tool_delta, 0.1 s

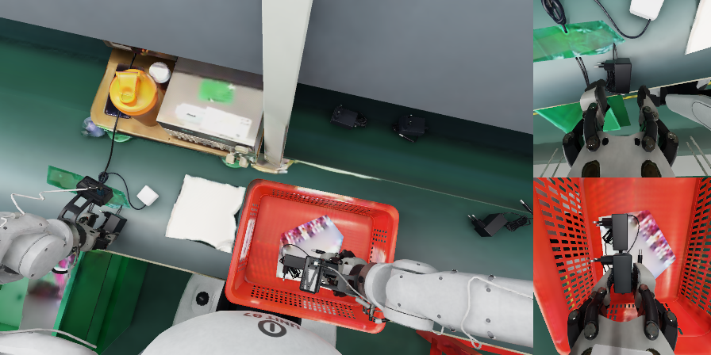R 137 823 -63, -45 89 10, 23 0 97, 30. L -391 835 22, 7 99 14, 90 0 -44, 51. Camera 897, 0 98 18, 100 0 0

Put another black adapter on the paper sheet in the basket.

R487499524500500501478 L494501524500500500501
